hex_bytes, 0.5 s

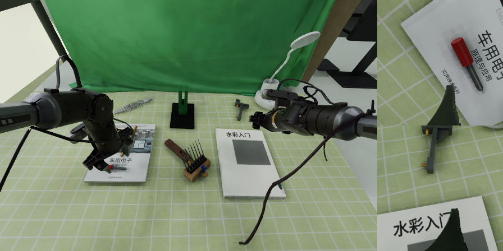R 284 414 395, 14 77 63, 98 -1 -20, 64. L -199 446 259, -5 100 -1, 53 3 85, 63. Camera 515, 3 74 67, 100 -4 0

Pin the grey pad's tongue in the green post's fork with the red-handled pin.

920692A327BE8558605CA8337EE7FA8057DDA2B5C6
